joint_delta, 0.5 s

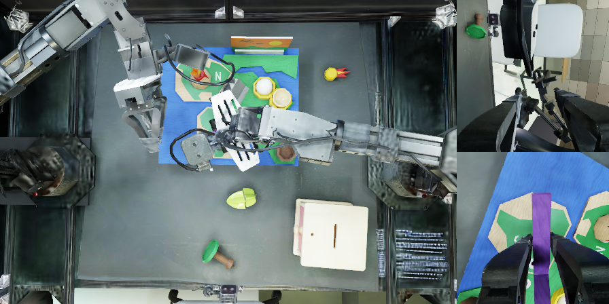R joints -11 9 -1 4 56 -37, 84 22 185, 3 43 -90, 90 38 21, 16. L joints 38 7 -8 -64 111 11, 51 117 347, -89 -22 -40, -40 -7 91, 32. Camera 6 -14 861, 5 2 -100, 0 -100 -2

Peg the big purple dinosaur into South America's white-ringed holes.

R471557397472703642484 L387450407677562458499
